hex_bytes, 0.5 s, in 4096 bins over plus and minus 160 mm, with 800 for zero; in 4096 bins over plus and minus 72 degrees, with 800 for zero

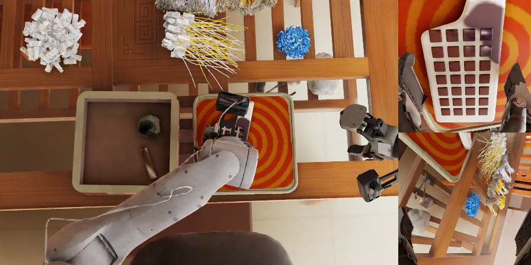R 303 1085 220, -81 49 33, -33 -84 44, 118. L 70 1193 215, 6 94 33, 98 1 -22, 92. Camera 1223, 0 98 20, 100 0 0

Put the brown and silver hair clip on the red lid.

9CE8D7A9082A6F69B933F91D6043C57C686A8413B4
